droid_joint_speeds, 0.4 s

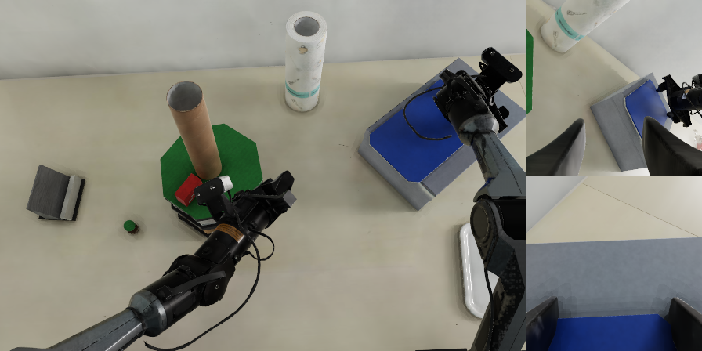R joints -1 128 -100 -48 48 83, 531 -450 122, 39 -58 -71, -84 -54 -2, 81. L joints -50 89 -44 -32 -23 -32, 327 -4 219, 76 -55 -36, -8 -62 78, 41. Camera 70 22 865, 39 0 -92, -5 -100 -2

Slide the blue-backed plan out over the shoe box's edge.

[0.08, -0.10, 0.10, -0.01, 0.10, 0.12, 0.20, -0.50, 1.03, -0.57, -0.32, -0.94, -0.70, 0.60]
